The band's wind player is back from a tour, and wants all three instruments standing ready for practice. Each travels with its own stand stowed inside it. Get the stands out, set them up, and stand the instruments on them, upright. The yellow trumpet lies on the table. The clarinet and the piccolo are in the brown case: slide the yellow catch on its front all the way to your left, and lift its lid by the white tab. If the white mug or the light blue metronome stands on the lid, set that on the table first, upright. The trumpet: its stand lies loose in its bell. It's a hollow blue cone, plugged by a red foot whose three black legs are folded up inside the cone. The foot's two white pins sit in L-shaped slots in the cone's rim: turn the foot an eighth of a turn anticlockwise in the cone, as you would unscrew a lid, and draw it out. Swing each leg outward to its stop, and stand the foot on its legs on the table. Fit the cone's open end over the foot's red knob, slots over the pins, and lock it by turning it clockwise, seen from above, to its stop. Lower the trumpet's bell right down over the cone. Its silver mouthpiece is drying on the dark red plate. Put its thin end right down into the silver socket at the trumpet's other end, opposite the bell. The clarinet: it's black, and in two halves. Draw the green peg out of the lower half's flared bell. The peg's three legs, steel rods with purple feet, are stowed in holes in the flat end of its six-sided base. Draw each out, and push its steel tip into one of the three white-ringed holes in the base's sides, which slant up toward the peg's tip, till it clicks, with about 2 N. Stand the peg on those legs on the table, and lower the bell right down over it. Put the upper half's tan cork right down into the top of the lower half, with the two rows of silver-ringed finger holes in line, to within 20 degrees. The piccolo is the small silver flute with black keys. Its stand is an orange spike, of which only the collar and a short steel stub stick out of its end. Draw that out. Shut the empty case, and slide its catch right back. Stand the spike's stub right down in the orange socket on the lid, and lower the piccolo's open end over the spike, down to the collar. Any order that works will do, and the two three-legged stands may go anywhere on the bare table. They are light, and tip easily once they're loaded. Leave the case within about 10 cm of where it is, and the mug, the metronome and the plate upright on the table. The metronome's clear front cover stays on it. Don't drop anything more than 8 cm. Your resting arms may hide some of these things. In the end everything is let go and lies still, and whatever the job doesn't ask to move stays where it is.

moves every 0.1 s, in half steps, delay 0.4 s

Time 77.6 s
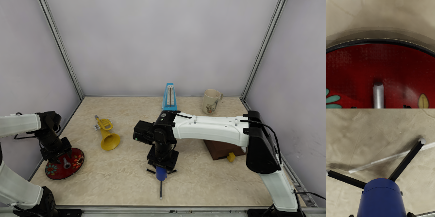C540 R498642335496600503594504465047 L388653351500600500573500568037

R509504509 L501504496
R508508507
R509514505
R511516506499498496490
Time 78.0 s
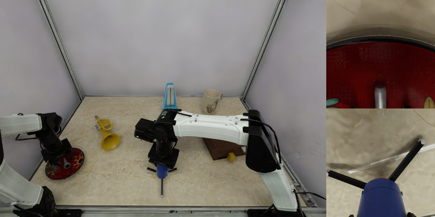C540 R499642336496600503594504467047 L388655350501600496574502567037

R513516504498498493490
R514512503498498493490
R513506504498508493490
R513506504498518493490
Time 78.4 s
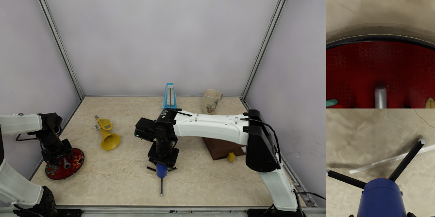C540 R498643336495600503594506467047 L388655350501600496574502567037

R513506504498518493490
R513506504498516493490
R512506502498510493490
R512506502498508493490
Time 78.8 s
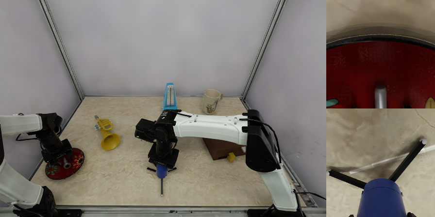C540 R498643336495600503594505466047 L388655350501600496574502567037

R512506502498506493490
R512506502498506493490
R512506502498504493490
R510506501497502495490
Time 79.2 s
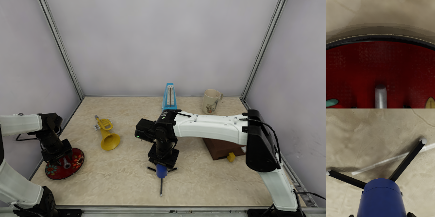C540 R498643336496600503592505462047 L388655350501600496574502567037

R508506503
R506506502
R504504501
R504504499
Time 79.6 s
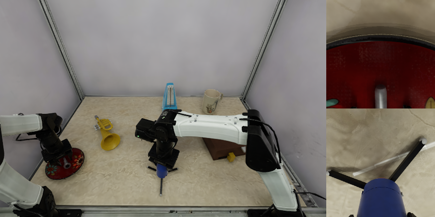C540 R499644337496600503591505459047 L388655350501600496574502567037

R504504499
R504504499
R504504499
R504504499
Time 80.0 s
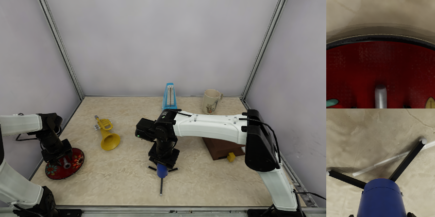C540 R499644337496600503591504459047 L388655350501600496574502567037

R504504499
R503504499
R503504499
R503504499
R503504499
R503504499
R503504499
R503504499
R503504499
R503504499 L500500500500500500469
R503504499 L500500500500500500469
R503504499 L500500500500500500482
R503504499 L500500500500500500495
